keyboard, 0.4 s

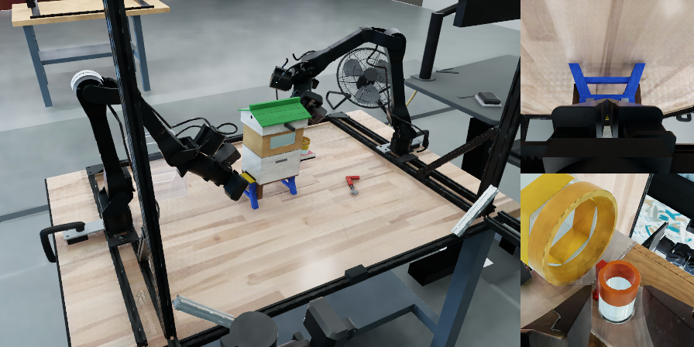R 103 557 1138, -15 49 -86, 40 -76 -51, 25. L -56 667 1031, 65 64 41, -54 0 84, 0. Camera 731, 0 52 85, 100 0 0

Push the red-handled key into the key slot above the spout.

R> d19 r6 w22 q1 j1 x1
